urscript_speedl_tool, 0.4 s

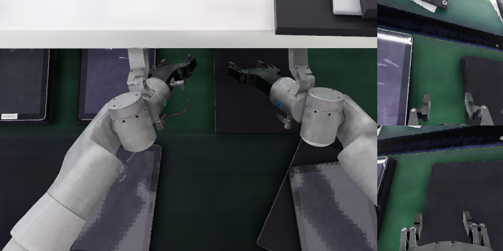R 120 1019 453, -39 66 65, 92 35 20, 60. L -25 1009 458, 26 65 71, 92 -39 2, 50. Camera 1098, 0 95 31, 100 0 0

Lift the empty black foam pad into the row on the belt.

speedl(in_tool([-0.005, 0.107, -0.041, -0.04, 0.01, -0.04]), a=5) # right
rq_move(40) # right
speedl(in_tool([-0.056, 0.095, 0.035, 0.01, 0.00, 0.03]), a=5) # left
rq_move(76) # left
